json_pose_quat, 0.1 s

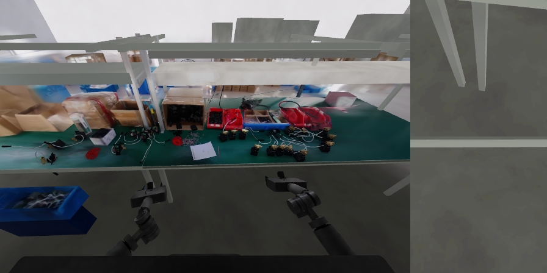R 541 -400 105, 75 -1 -66, 0 -100 1, 82. L 511 290 66, 78 21 -58, 24 -97 -3, 82. Base. Camera 71 -2 787, 78 0 -62, 0 -100 0
{"right": {"position": [0.541, -0.400, 0.105], "rotation": [0.005, 0.912, 0.003, 0.411], "gripper": 0.082}, "left": {"position": [0.511, 0.290, 0.066], "rotation": [0.068, -0.884, -0.101, -0.451], "gripper": 0.082}, "base": [0.000, 0.000, 0.000]}

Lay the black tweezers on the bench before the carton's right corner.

{"left": {"position": [0.519, 0.267, 0.084], "rotation": [0.072, -0.865, -0.114, -0.483]}}
